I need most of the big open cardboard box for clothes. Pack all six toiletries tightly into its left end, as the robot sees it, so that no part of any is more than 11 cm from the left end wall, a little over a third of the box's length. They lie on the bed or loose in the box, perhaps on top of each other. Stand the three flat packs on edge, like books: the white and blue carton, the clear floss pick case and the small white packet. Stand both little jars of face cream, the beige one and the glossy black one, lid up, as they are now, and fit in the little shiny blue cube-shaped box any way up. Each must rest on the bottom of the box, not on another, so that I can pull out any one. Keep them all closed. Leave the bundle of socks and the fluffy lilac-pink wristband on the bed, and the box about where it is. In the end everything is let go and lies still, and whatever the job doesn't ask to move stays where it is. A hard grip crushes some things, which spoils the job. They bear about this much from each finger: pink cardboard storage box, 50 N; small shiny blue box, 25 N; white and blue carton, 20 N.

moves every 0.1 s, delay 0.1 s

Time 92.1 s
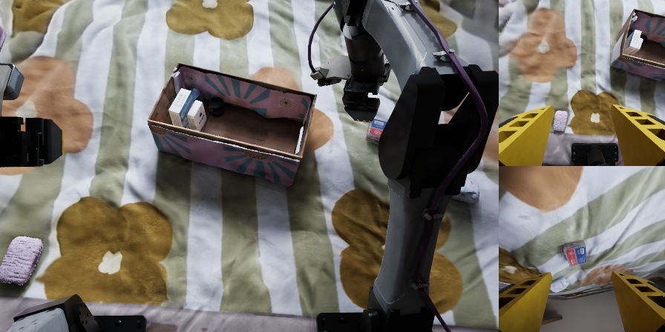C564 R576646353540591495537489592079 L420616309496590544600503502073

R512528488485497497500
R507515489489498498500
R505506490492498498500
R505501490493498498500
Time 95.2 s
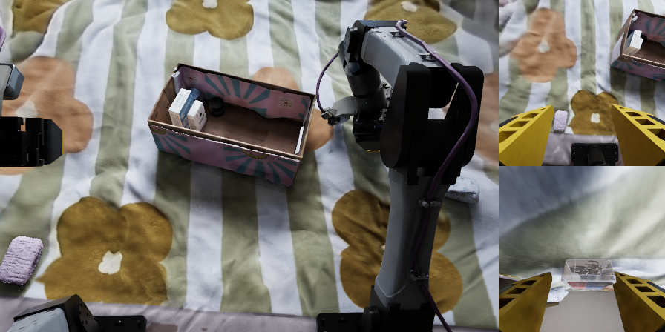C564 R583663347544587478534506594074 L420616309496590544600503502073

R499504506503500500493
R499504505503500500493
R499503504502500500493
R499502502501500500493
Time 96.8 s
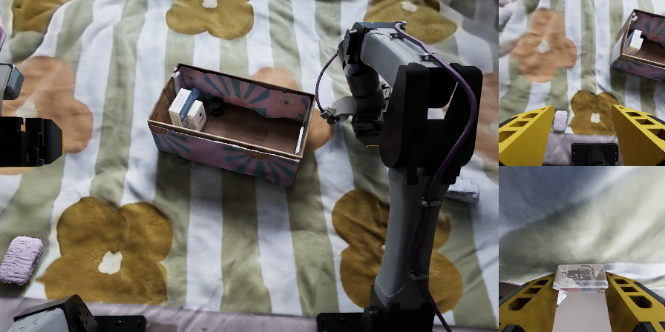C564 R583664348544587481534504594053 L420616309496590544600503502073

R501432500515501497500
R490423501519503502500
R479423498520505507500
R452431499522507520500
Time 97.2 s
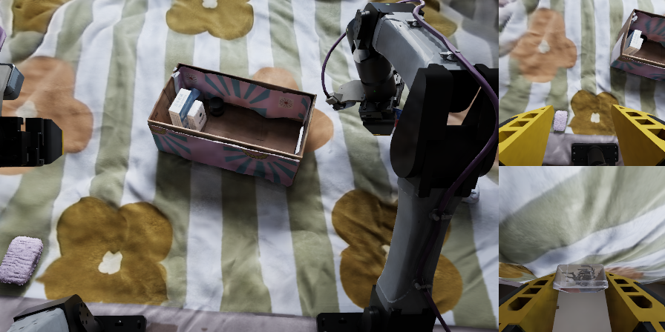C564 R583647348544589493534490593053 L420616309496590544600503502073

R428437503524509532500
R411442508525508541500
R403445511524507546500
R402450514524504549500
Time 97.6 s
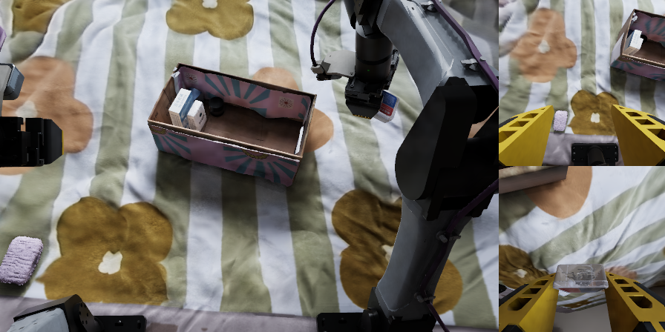C564 R562635349516598510543484589053 L420616309496590544600503502073

R401453519525502551500
R404458523526500550500
R406464523526497549500
R415472522524495545500
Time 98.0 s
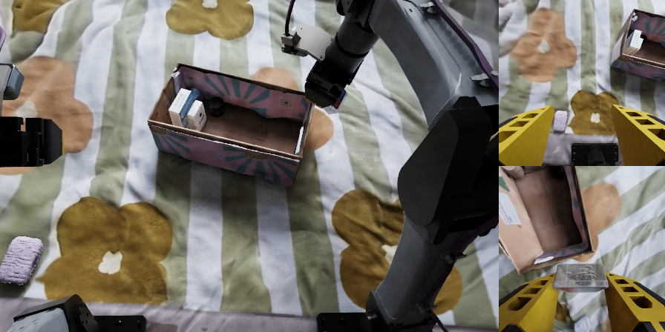C564 R538632351476594523550491586053 L420616309496590544600503502073

R423474521523493541500
R431474520522492538500
R436473519522492536500
R438471517521490534500
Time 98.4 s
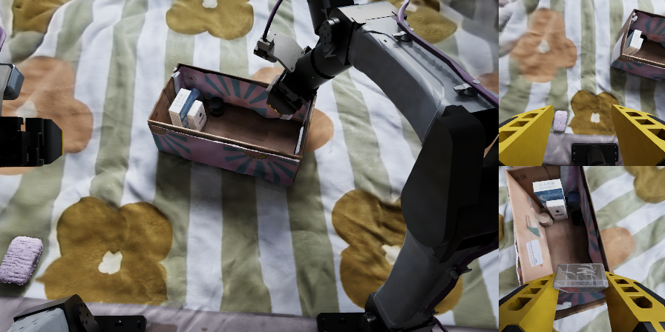C564 R520640352450582528548499588053 L420616309496590544600503502073

R439470515521489534500
R440469513520487533500
R441475511517486532500
R446479509514486529500
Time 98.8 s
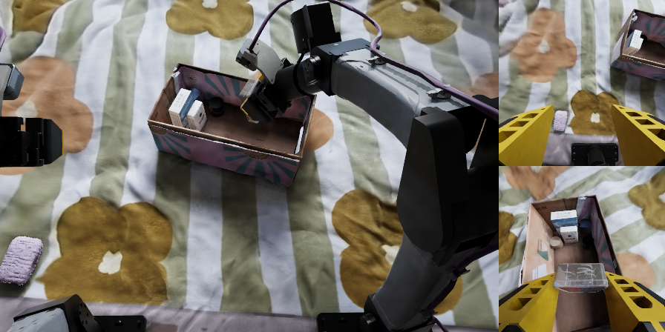C564 R506643353430565530541502591053 L420616309496590544600503502073

R451487507511487526500
R463494502506489519500
R473496499504492514500
R480488500505494511500
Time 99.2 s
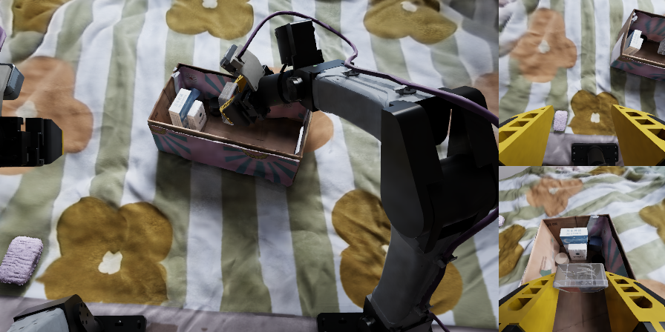C564 R497649353421555525534506594053 L420616309496590544600503502073

R485483500505495510500
R487480501505495510500
R487481501505495509500
R488482501505495509500
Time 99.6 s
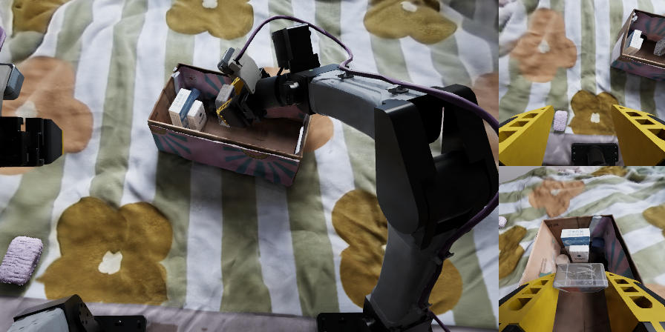C564 R496649353420554525533506594053 L420616309496590544600503502073

R488482501505495508500
R490484501504496507500
R492487500504497505500
R495490501503498504500
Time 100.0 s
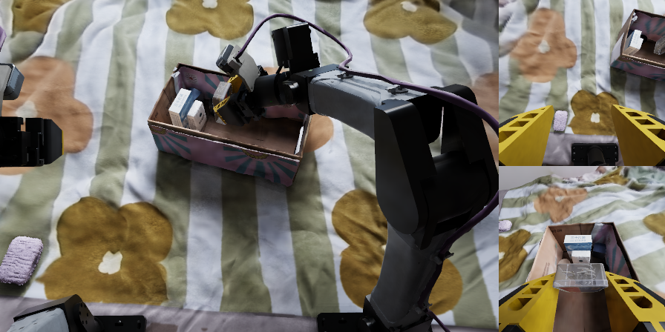C564 R493647353416549524530506595053 L420616309496590544600503502073

R497494501
R499496501
R501499500
hold
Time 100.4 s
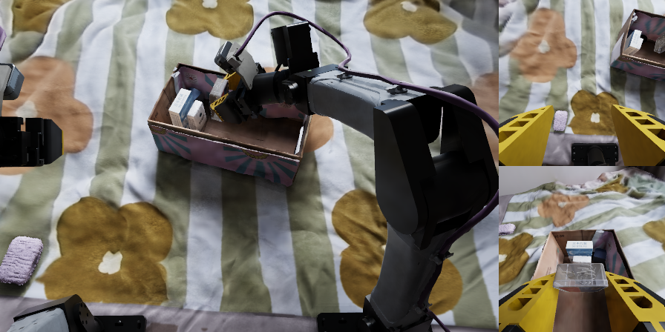C564 R492645354414546523529505596053 L420616309496590544600503502073

hold
R500512501500500498500
R499523502
R499533502
R500542500
R501540499
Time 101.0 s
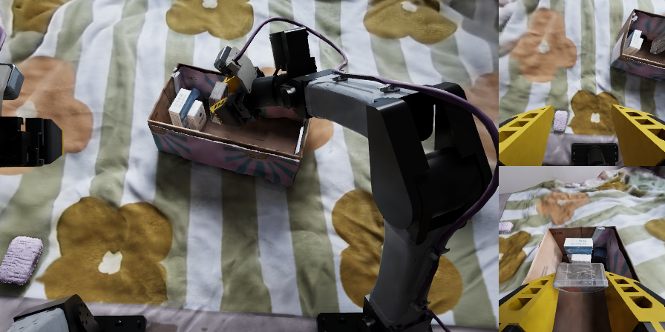C564 R492652354414547523528506596053 L420616309496590544600503502073

R501533500
R496521503
R492513505502501498500
R489509506
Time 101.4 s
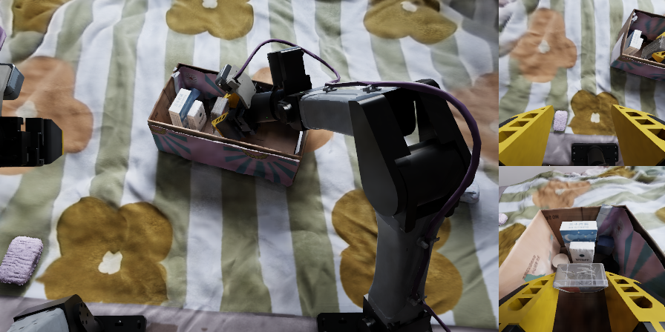C564 R491660353414547522528506596053 L420616309496590544600503502073

R489508507
R490506511501503498500
R490504515501503498500
R489501516502503498500
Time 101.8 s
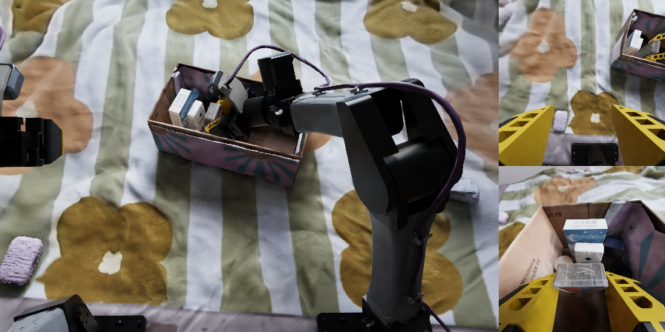C564 R487662352414548520526508596053 L420616309496590544600503502073

R488501516503503498500
R492501512502503498500
R496502511502503498500
R499501510502503498500
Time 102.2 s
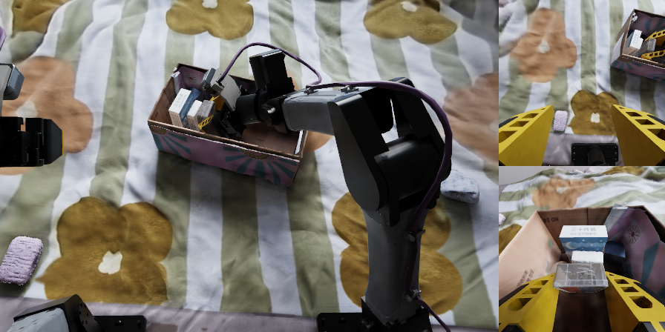C564 R485662353414547520527507596053 L420616309496590544600503502073

R499501510502502498500
R499501510502502498500
R499501510502502498500
R500502507502502498500
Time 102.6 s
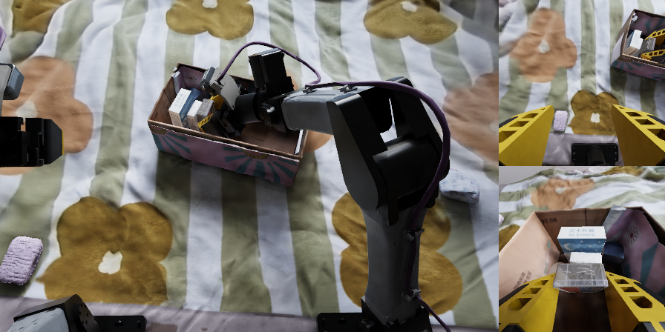C564 R484662354415547521527506596053 L420616309496590544600503502073

R501502504
R501502502
hold
hold
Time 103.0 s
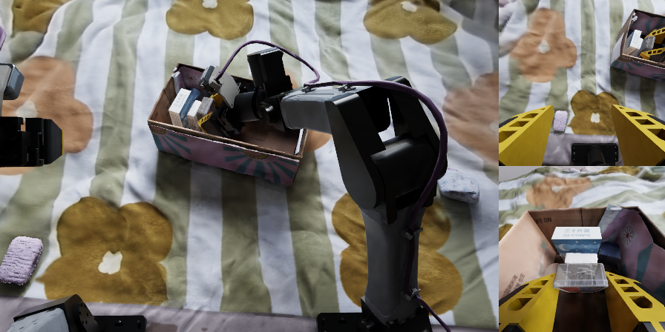C564 R484663355416549523529505596053 L420616309496590544600503502073

hold
hold
R500499500500500500514
R500499500500500500512
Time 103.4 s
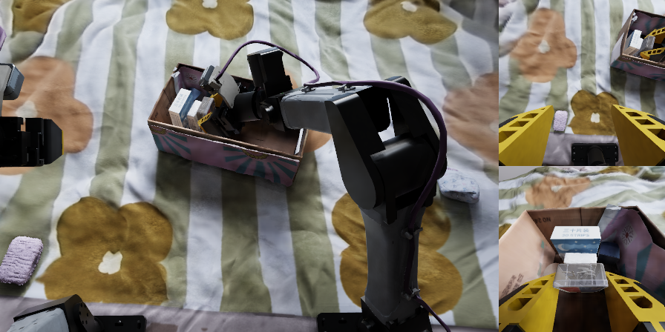C564 R484663356416549523529505596058 L420616309496590544600503502073

R500499499499500500507
hold
R502490498
R504481497
R506464496498500499500
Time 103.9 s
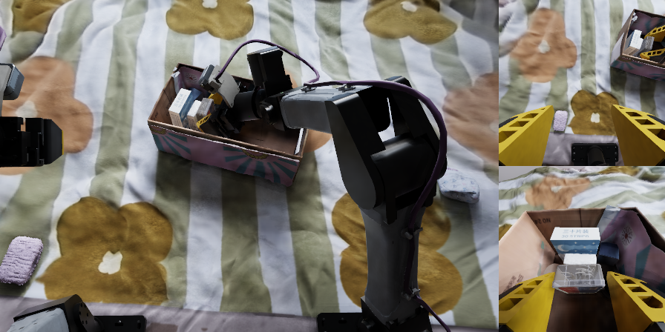C564 R484662356416549523529505596065 L420616309496590544600503502073

R508448495498499500500
R515428495
R522419492
R529426487
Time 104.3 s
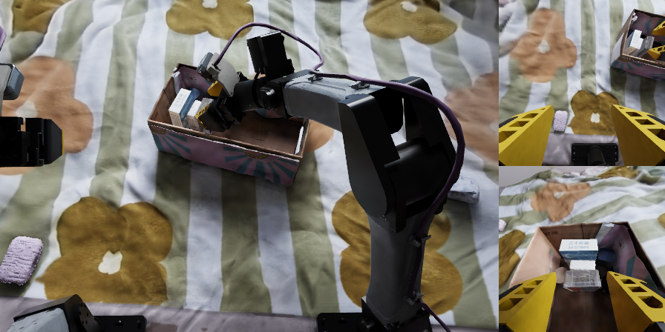C564 R486648356416550522529506595065 L420616309496590544600503502073

R532437484
R526453485
R520462487499497501500
R512473487500497501500
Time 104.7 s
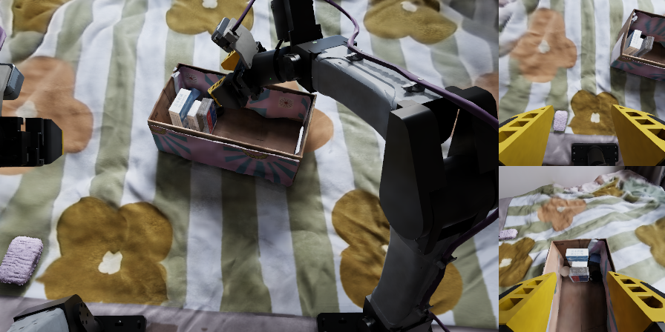C564 R494634356417550524530505595065 L420616309496590544600503502073

R508480487500497502500
R505481488501497502500
R504481490502498503500
R504481491502498503500
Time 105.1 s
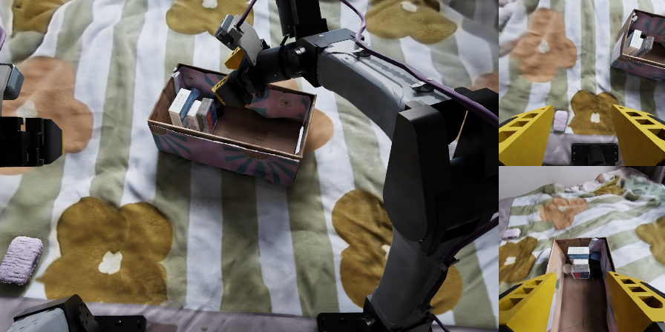C564 R495633355417551523530506595065 L420616309496590544600503502073

R504481491502498503500
R504484492502498502500
R503493494
R502503496
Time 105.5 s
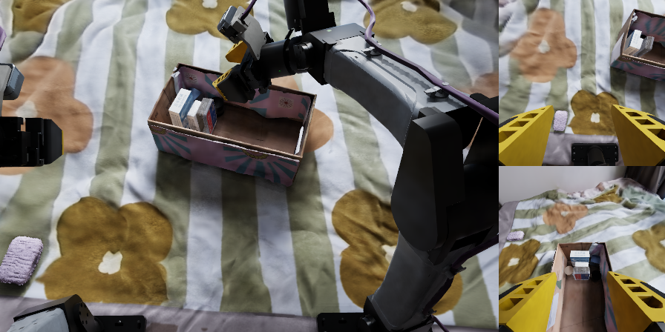C564 R495626354415547523528503596065 L420616309496590544600503502073

R501508498
R501508499
R501507499
R500506500
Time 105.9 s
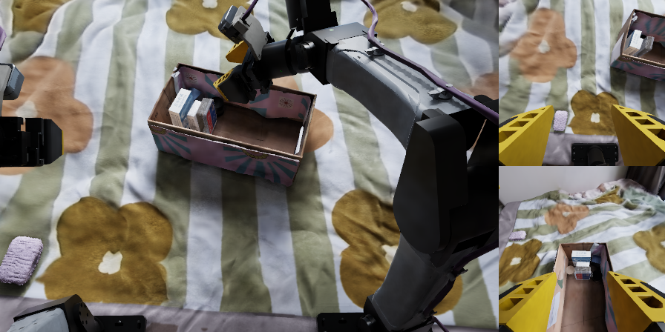C564 R496627353415548522528504596065 L420616309496590544600503502073

R500504500
R500503501
R500502501
R500502501
R500502501
R500502501
R500502501
R500502501
R500502501
R500502501
R500502501
R500502501
R500502501
R500502501
R500502501
R500502501
R500502501
R500502501
R500502501
hold
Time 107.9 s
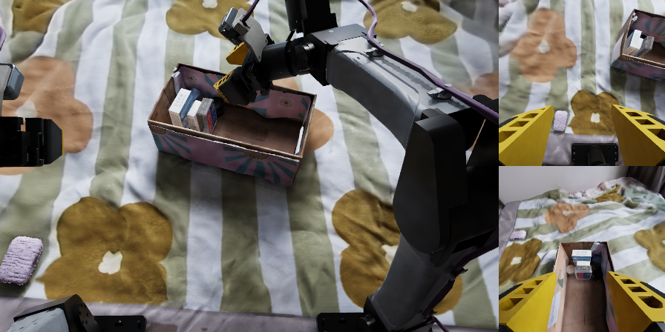C564 R496628353415548522528505596065 L420616309496590544600503502073

hold
hold
hold
hold
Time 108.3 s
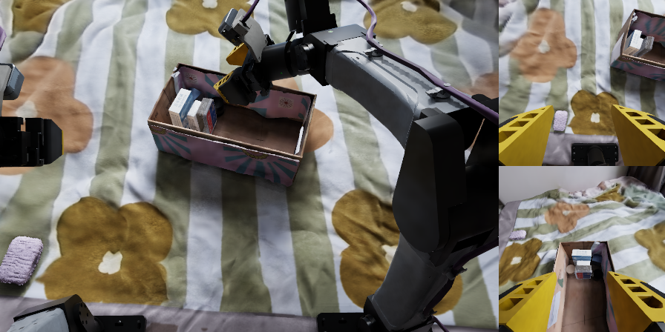C564 R496628353415548522528505596065 L420616309496590544600503502073

done
